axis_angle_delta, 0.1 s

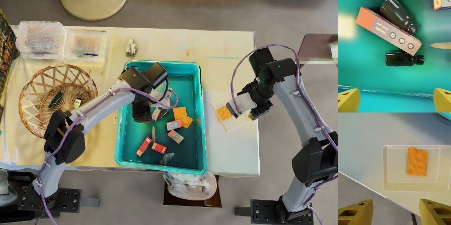R 325 -252 155, -13 18 -97, 85 53 -1, 43. L 334 95 83, 3 -2 -100, -99 -11 -3, 70. Camera -7 -13 1116, 30 2 -95, 6 -100 0

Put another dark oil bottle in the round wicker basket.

right position: 0.0 0.0 0.0; rotation: 0.49 -0.20 -0.85 0.3; gripper: 4.2
left position: -0.7 -0.4 -0.7; rotation: 0.04 0.85 -0.52 1.9; gripper: 7.1
